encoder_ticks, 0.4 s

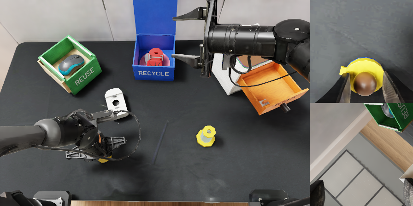R joints 15 90 -67 79 48 33, 366 -46 313, 38 86 -34, -71 4 -70, 75. L joints -38 95 -31 1 31 -52, 170 180 25, 0 0 -100, 25 -97 0, 30. Camera -1 -5 718, 44 3 -90, 0 -100 -3
2214,3077,1283,2942,2594,2426,75,1617,3129,1694,2056,2396,1455,30

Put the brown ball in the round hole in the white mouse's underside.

2214,3077,1283,2942,2594,2426,75,1618,3131,1699,2056,2391,1452,25
